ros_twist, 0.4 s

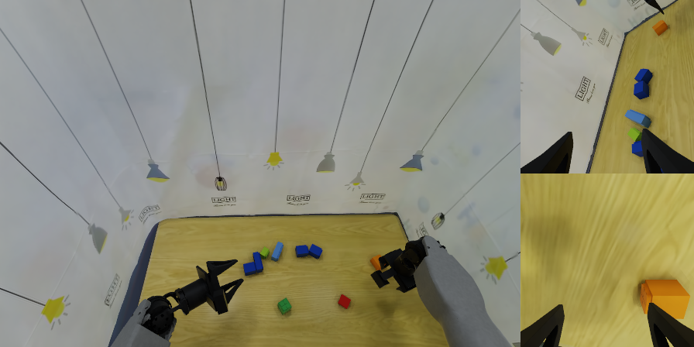R 435 -374 75, -1 1 -100, 92 38 -1, 67. L 399 120 227, 54 -81 -22, -67 -25 -70, 54. Base. Camera 157 60 931, 64 -1 -77, 0 -100 1

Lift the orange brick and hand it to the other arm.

right_twist: {linear: {x: 0.070, y: -0.016, z: 0.019}, angular: {x: -0.07, y: -0.08, z: -0.04}}
right_gripper: {position: 0.068}
left_twist: {linear: {x: 0.000, y: 0.000, z: 0.000}, angular: {x: 0.00, y: 0.00, z: 0.00}}
left_gripper: {position: 0.055}
cmd_vel: {linear: {x: 0.000, y: 0.000}, angular: {z: 0.000}}
